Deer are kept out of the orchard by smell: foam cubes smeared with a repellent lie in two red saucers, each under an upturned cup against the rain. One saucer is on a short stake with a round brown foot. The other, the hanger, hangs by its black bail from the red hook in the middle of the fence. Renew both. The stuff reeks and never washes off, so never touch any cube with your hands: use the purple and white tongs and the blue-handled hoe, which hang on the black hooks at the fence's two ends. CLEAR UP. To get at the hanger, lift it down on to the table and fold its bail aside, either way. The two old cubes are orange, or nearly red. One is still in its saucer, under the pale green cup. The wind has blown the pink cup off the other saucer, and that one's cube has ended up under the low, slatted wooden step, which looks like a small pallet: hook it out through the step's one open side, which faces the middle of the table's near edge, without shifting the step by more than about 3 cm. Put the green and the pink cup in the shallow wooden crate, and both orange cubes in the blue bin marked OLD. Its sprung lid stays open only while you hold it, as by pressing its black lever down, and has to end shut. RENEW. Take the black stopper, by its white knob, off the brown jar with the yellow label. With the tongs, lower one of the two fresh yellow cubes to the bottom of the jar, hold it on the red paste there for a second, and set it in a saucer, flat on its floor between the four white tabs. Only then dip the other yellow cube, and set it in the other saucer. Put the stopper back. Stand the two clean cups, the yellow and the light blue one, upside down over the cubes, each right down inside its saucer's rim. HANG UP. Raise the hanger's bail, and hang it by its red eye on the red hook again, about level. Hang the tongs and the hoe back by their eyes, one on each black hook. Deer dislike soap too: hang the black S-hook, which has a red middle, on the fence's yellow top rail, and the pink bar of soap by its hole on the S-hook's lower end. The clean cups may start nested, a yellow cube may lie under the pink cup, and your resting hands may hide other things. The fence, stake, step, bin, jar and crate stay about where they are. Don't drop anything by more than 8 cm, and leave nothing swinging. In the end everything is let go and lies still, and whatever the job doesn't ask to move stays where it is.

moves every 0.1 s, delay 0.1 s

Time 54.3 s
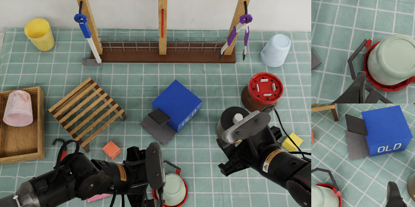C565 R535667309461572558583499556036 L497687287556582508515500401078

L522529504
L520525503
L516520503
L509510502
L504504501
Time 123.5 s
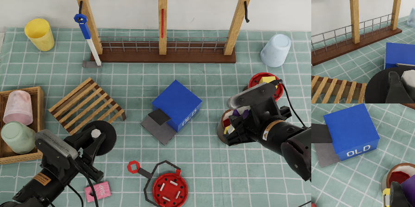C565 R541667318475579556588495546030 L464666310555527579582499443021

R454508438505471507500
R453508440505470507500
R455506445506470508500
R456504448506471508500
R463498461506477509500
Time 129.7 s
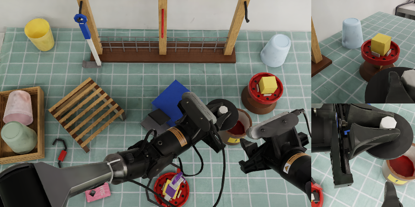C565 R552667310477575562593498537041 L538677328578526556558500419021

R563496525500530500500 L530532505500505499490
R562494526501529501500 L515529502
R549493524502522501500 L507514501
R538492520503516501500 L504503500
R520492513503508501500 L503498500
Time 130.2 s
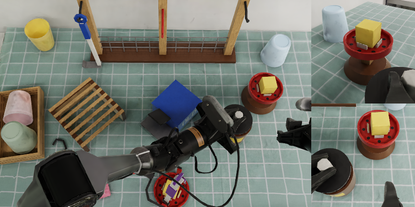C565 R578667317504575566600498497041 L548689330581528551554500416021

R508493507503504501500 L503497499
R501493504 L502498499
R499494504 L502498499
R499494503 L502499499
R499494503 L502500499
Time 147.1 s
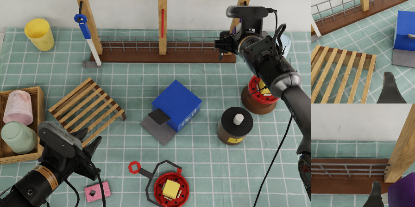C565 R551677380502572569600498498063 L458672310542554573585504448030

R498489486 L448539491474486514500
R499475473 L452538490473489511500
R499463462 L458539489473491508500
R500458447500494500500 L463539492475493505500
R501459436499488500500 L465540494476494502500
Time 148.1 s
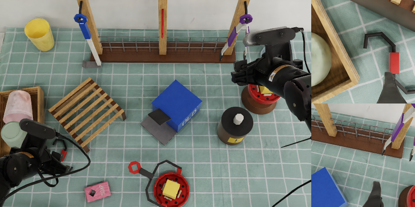C565 R551655348485571568598499522063 L430701307512592538595501468030

R502498488500496500500 L500502502
R500500495 L500502502
R501501497 L500502502
R501500497
R501500497
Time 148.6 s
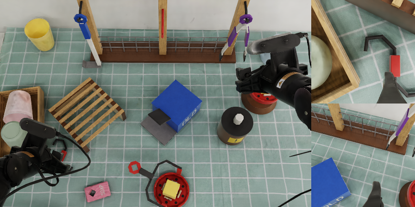C565 R551654344482571568596499527063 L430701308513591539595501468030

R501500498
hold
hold
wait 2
L501508503
L502515506
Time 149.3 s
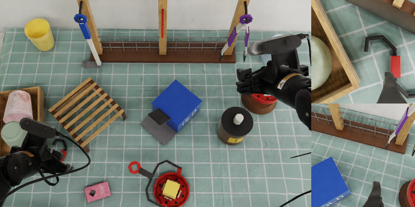C565 R551654343482571568596499527063 L430702308513591539595501468030

L503523510
L504527513501499500500
L504524512
L504520511
L503510507
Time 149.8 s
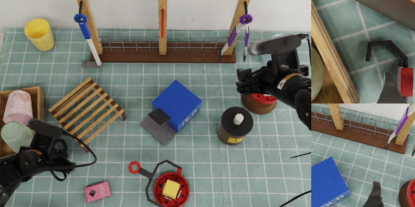C565 R551654343482571568596499527063 L430712311512592538595500470030

L502504504
L502501501
hold
hold
hold
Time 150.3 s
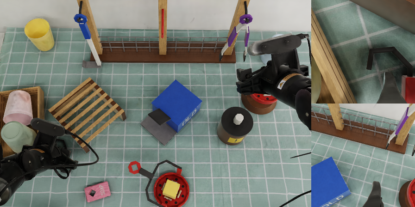C565 R551654343482571568596499527063 L431714313512591539595500470030

hold
hold
hold
hold
L500500500500500500470
L500500500500500500470
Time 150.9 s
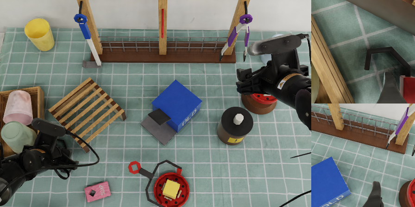C565 R551654343482571568596499527063 L431714312512591539595500469023

L500500500500500500485
L500500500500500500490
L500500500500500500490
L500500500500500500490
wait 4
L500490500
L500479500
L500463501500497498490
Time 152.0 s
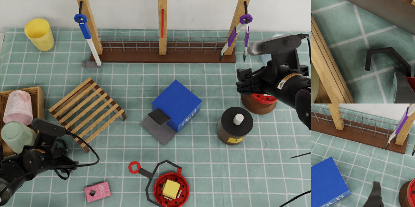C565 R551654343482571568596499527063 L431713312512592538595500469011

L499450503501494497490
L503448510503485489490
L507452515505477482490
L515459524504474476490
L522463532504474472490
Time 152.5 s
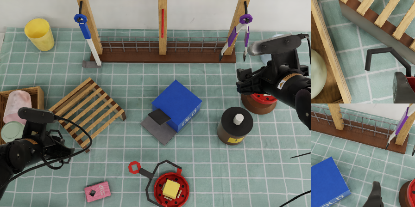C565 R551654343482571568596499527063 L433697315517589543598489484011

L527466538503475469490
L529471540501476467490
L531472543500477467490
L531472546500478467490
L533472547499479467490
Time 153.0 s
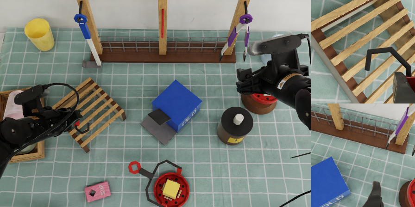C565 R551654343482571568596499527063 L445686330537578551585449516011

L533472547499479467490
L534471548498479466490
L533471549498478466490
L534470551497477467490
L535469553497477468490
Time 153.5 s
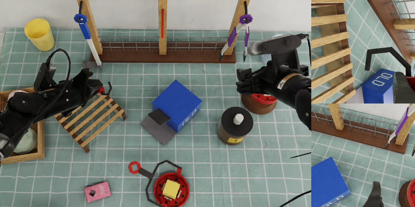C565 R551654343482571568596499527063 L460678348551561561546421540011

L538466557497475470490
L540465559498473471490
L540464560500471472490
L539464560503470473490
L535465556505471474490
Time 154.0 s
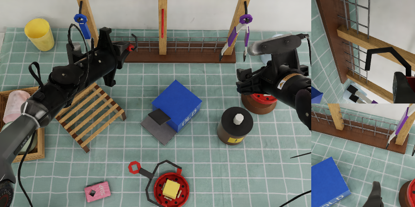C565 R551654343482571568596499527063 L478668371546544577495415552011

L531467552507473475490
L523472540507479479490
L516476529507484483490
L508481516506491491490
L503485508504496496490
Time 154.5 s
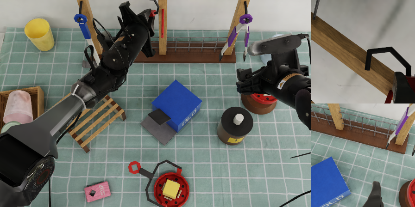C565 R551654343482571568596499527063 L490662388530529591456420540011

L500487504503499499490
L500488502503500499490
L500489502503500500490
L500489502
L500490501
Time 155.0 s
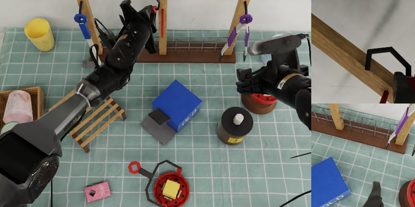C565 R551654343482571568596499527063 L491660389528527592454420538011

L500493501
L500496500
L500497500
hold
hold
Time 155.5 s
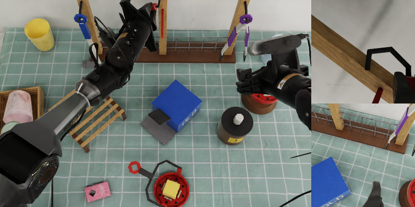C565 R551654343482571568596499527063 L491659390528526592454419537011

hold
L496501502
L494503504501500499490
L491504505
L490508505
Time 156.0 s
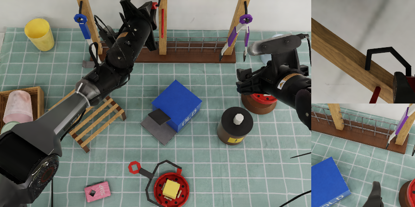C565 R551654343482571568596499527063 L490657390528524593454418535011

L490513505499501499490
L491516505
L490517506
L490519507
L489520507
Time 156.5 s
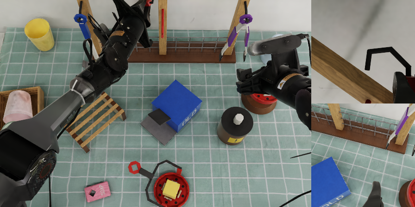C565 R551654343482571568596499527063 L487658393529522593453418533011

L489521507
L490521505
L492522504
L495519502
L497515501
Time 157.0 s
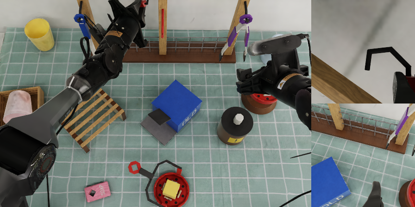C565 R551654343482571568596499527063 L484662395529522593454418534011

L497512500
L497511500
L497511500
L497511500
L497509500
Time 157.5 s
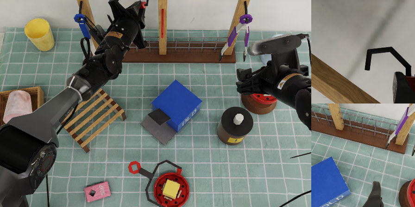C565 R551654343482571568596499527063 L483664395530523593453419535011

L498506500
L499503500
hold
hold
R507505506500503499519 L500502500500500500514
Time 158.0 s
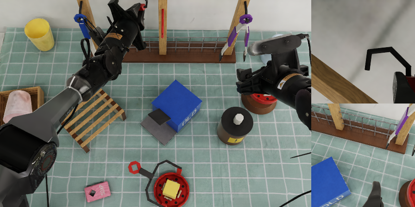C565 R551654343482571568596499527063 L483665395529524593453419536011

R513511512500505499519 L499501500500500500511
R527521526500509499509 L499501500500500500508
R537531539500512499500
R545539548500514499500 L499497493
R549542551500514500500 L497495486
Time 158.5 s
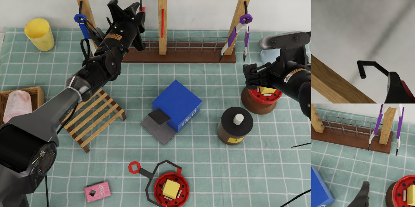C565 R561660350490572569599498516082 L483666395529525592453419536022

R550543553501514500500 L493491473502500502500
R550543554502514500500 L489482464505500503500
R544540554504512500500 L487478464511501512500
R539536555505511501500 L486478467515502521500
R525528546505507501500 L486479471518504528500
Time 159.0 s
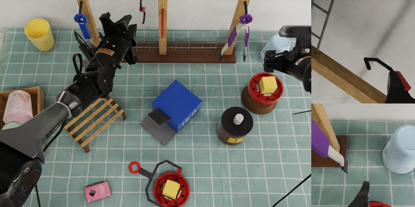C565 R581680369504574568600498497082 L477666384527524593460415534022

R513522537504503500500 L486480473518506532500
R504510524503501500500 L488481475518508533500
R501502514 L487482476517509534500
R501497509 L486483477516510534500
R501496507 L486484477515510534500
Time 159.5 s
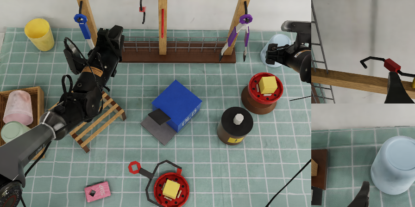C565 R586689378506573568600499493082 L471662374529516594504401515022

R500497507 L487484477513510535500
R500498506 L487485477512509535500
R500498505 L487487476511508536500
R500499503 L487491476509508536500
L486493475506507537500
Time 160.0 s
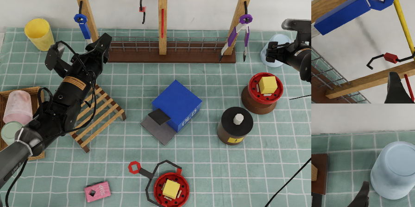C565 R586688380506571570600499492082 L464658365535515593550413495022

L484494475504506538500
L483495474502505538500
L482495474501504538500
L481496474500505538500
L481496473499505537500
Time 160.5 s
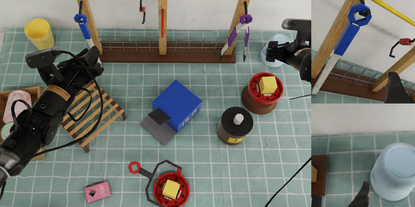C565 R586688380506571570600499492082 L457656355532527591585450485022

L481497474499506535500
L482495475499506534500
L486494481500505527500
L488492485500504521500
L493491492501503512500
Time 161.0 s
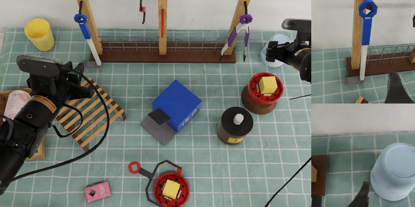C565 R586688380506571570600499492082 L450656346524542588597492477022

L497491496501502505500
L500491498
L501491499
L500491499
L500490499
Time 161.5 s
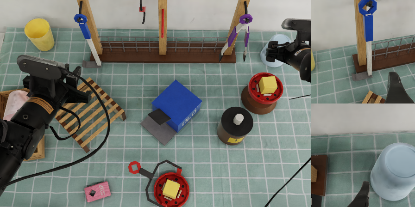C565 R586688380506571570600499492082 L448656345523544587597500474022

L500492500
L500495500
hold
hold
hold
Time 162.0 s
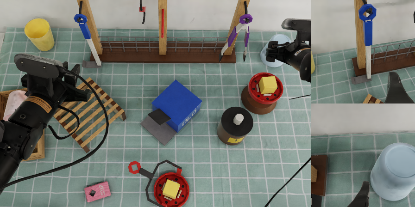C565 R586688380506571570600499492082 L449654345523543587597499475022

R500506507
R501513515
R502521523
R502525527
R501522523
R501517519
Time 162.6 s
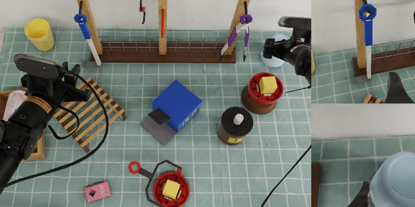C565 R587695387507572570600499492082 L448654345523543587597499475022

R500509511
R500503505
hold
hold
hold
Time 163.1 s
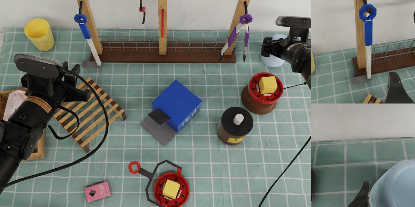C565 R588699391507572570600499492082 L448654345523543587597499475022

R499499501501499499465
R499499501501499500465
R500500500501500500479
R500500500500500500489
R500501499500500500489
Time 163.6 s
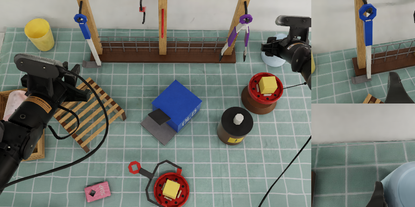C565 R588698391506571570600499492059 L448654345523543587597499475022

R500501499500500500489
hold
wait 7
R500489499
R500478499
R499460498
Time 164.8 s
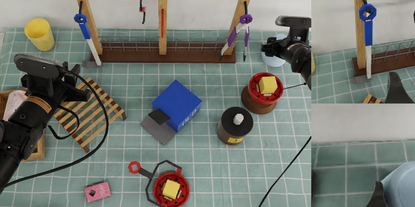C565 R588699391506571570600499492059 L448654345523543587597499475022

R499443498
R493434481501498499490
R487434463501497498490
R479442446501494498490
R474451435500493497490
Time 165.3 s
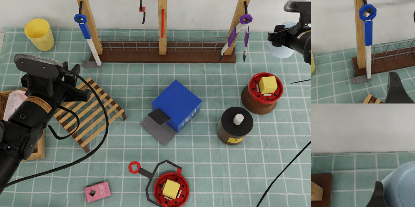C565 R585677384505570571600498494059 L448654345523543587597499475022

R472473429499493499490
R470489426498493500490
R477513443498495501490
R484529462498497502490
R492533483
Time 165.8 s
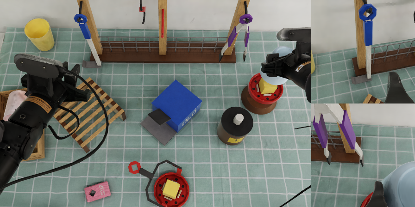C565 R573670358499571570600497504059 L448654345523543587597499475022

R496531495
R498515500
R499506502
R499501502
R499501502
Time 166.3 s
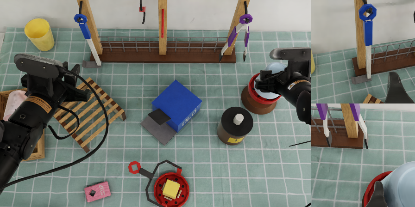C565 R572679355498571571600498504059 L448654345523543587597499475022

R499502501
hold
hold
hold
hold
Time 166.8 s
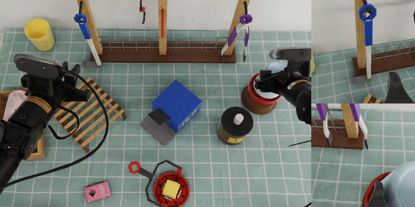C565 R572679355498570571600499504059 L448654345523543587597499475022

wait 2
R499502500
R499506500
R499508500
R500510500
R500507500
R500503499
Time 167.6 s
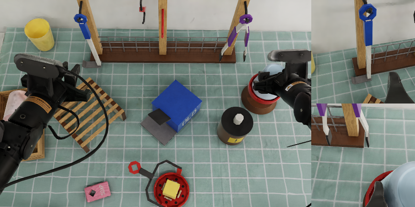C565 R572682355498571571600499504059 L448654345523543587597499475022

R500501499
hold
hold
R500501499499500500518 L494505506498497501540
R500501499499500500518 L487509513496495501540
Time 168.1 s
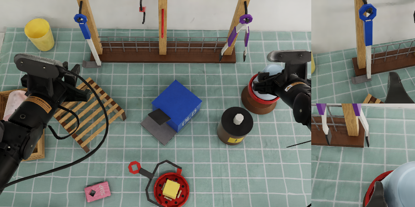C565 R572682355498570571600499504062 L448654345523543587597499475029

R501496494499501500512 L474521527491490502540
R501490488 L463532537487487503540
R501481478 L455541545484485503528
R502472470 L450544548483485502512
R502473471 L448544549484486502500
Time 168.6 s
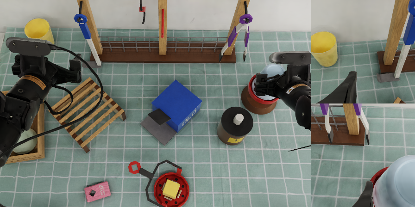C565 R572679352498570571600499503076 L436662358508554584600500491095

R502478474 L448544549485487501500
R502488483 L449544549488489500500
R502495490 L450545549489490499500
R502498495 L456545547492492499500
R502499496 L461545546493493498500
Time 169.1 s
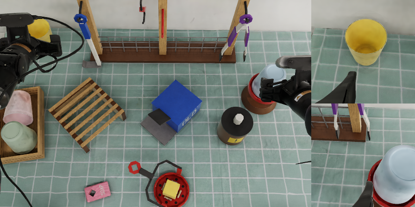C565 R572672345498570571600499504076 L414678380493567574600501509095

R502499496 L475538536496496499500
R502499497 L487532528497498499500
R502499497 L496521515
R502499498 L499511507
L501506503
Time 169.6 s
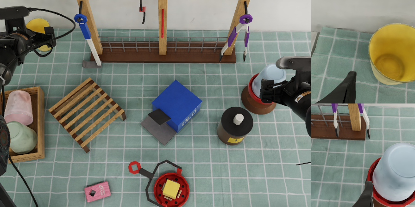C565 R572672344498571571600499504076 L406691393490571570599500514095

L502504502
L502504502
L502505501
L501504501
L500502501
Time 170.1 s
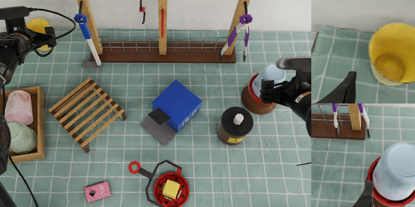C565 R572672344498571571600499504076 L406691393490571570599500514095

hold
hold
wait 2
L499507507
L499514513
L497522521
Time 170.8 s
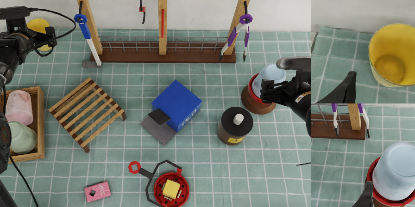C565 R572672344498571571600499504076 L405693394490571570599500514095

L497527525
L497523523
L498518518
L499509510
L500502505
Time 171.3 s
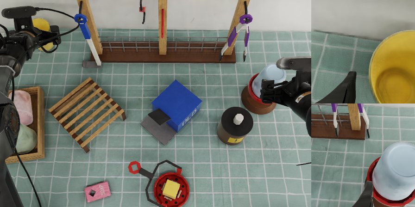C565 R572672344498571571600499504076 L404703403490571569599500514095

L500499502
hold
hold
hold
hold
L501500500500501500464
